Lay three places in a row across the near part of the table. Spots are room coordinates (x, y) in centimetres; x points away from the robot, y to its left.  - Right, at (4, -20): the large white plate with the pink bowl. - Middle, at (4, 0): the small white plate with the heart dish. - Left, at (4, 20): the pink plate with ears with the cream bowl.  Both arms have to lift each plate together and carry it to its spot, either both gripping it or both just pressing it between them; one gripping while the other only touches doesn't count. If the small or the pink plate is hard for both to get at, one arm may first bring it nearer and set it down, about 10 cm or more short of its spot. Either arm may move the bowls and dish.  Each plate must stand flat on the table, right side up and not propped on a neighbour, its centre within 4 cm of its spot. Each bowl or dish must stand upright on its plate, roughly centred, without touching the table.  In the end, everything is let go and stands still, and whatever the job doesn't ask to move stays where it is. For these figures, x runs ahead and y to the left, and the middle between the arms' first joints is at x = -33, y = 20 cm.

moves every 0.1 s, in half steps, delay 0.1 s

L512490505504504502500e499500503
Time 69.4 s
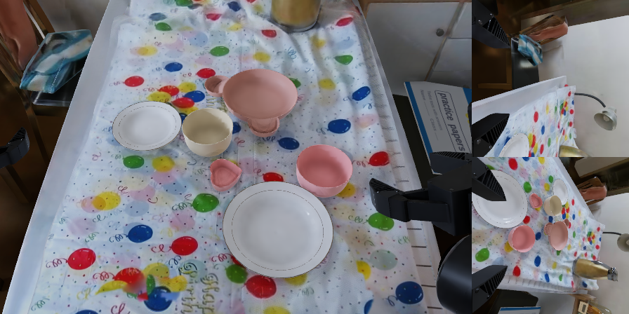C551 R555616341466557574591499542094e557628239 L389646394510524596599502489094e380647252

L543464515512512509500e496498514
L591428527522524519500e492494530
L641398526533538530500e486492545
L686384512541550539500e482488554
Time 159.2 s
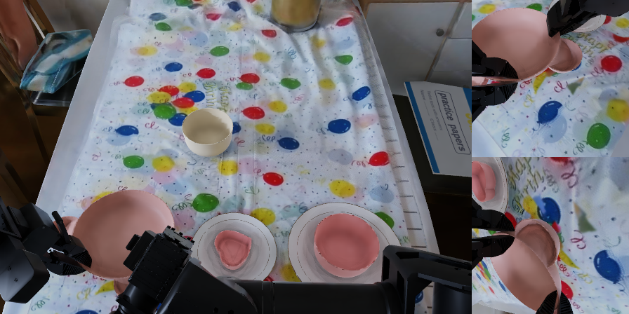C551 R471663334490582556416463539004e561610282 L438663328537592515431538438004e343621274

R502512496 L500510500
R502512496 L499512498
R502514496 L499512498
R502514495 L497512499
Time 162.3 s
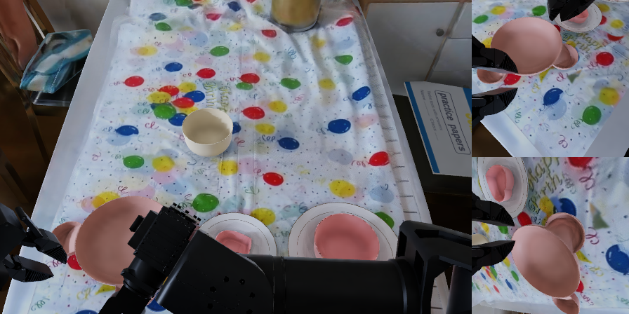C551 R474653338491584554415465540023e563603285 L428652323536592514432537437023e335613270

R488416580 L447410475
R493446552 L469446485
R497476523 L494480497
R497498502 L506496494
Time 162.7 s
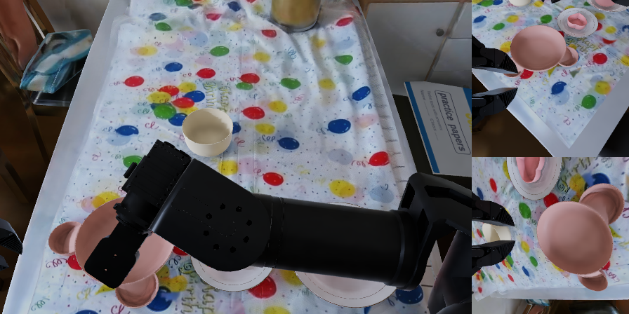C551 R473641350490583556416464539023e561597291 L420639320536592516432537437023e327603265

R497498502 L506496494
R497498502 L506496494
L506496494
L506494494
L506494494
L505496497
L503498498
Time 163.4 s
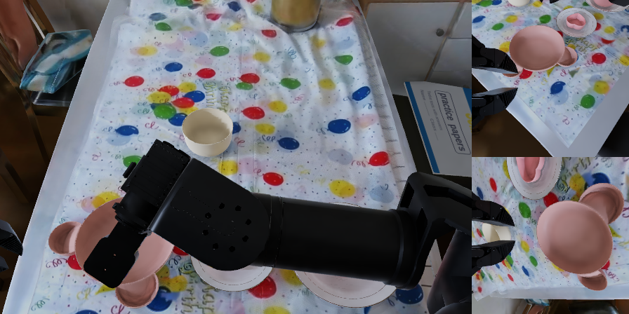C551 R472641350490582556415464539023e561597291 L420639319536592515431537438023e327603265

L503498498
L503498498
L503496498
L503496498
L503498498
L503498498
L503498498
L503498498
L503498498
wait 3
R504502507498504501500e498500504
R508508523494510501500e492502509
R517516543489518501500e484502516
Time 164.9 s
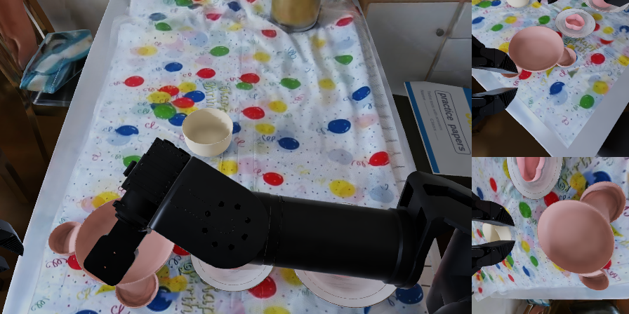C551 R473642351491584554417464542023e560597293 L420639319536592516431538438023e327603265

R528522565486528503500e479500523
R534524580481536506500e472500527
R538524587477540508500e466500533
R541522589476544511500e462498535
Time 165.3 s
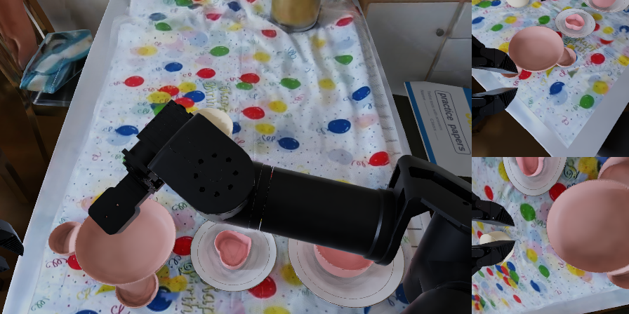C551 R479647366499590543430468564023e554598298 L420639319536592515431538438023e327603265

R541520585474548515500e460496534
R539518577472550516500e456494536
R534514568473550518500e455492535
R527510556472548520500e458492531
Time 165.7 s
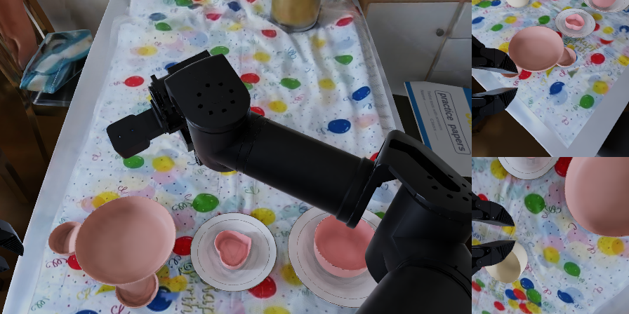C551 R485651379500596527456476587023e547597304 L420639319536592515431538438023e327603265

R521508545475544521500e460490527
R514504536479538519500e464490522
R508504526481532515500e470492519
R504502516485524513500e476494514
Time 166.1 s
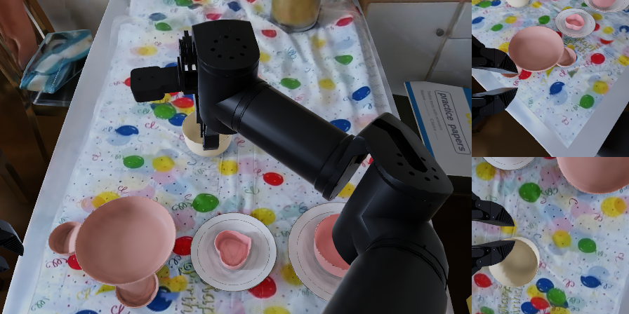C551 R488653388492599511486488598023e539595309 L420639319536592515431538438023e327603265

R503500510491514508500e486496508
R502498503496506505500e495498503
R500498500
hold
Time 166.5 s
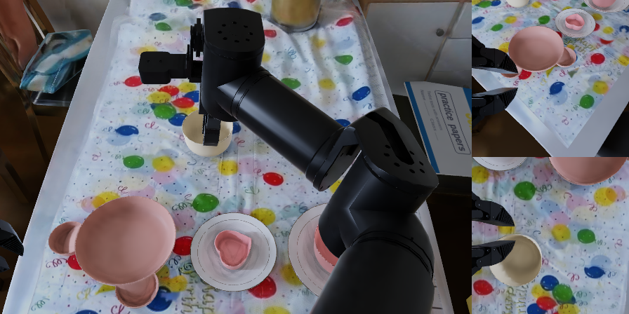C551 R488653389487599506495493600023e536594311 L420639319536592515431538438023e327603265

hold
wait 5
R497506502
R492508507
R491512505
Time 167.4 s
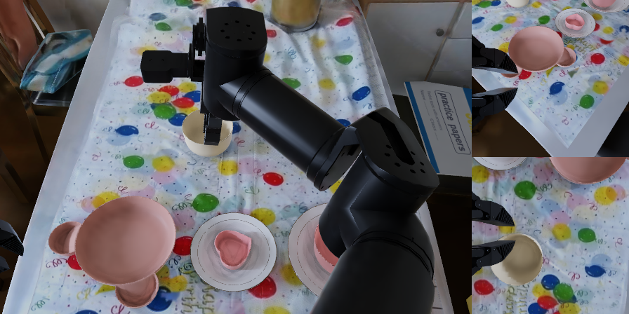C551 R488653390487599506495494600023e536595311 L420639319536592515431538438023e327603265

R494514501
R497516499
R496516498e499492503
R496514498e500490504
